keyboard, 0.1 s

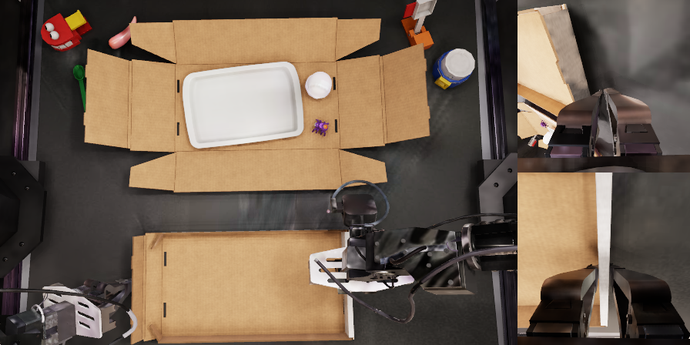R 151 695 -106, 1 96 -28, 100 -1 2, 8. L -218 694 -110, 56 81 20, -83 54 12, 0. Camera 717, 0 99 12, 100 0 0

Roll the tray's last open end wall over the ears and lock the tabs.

R> a1 w1 x8 L> d5 r4 l3 z15
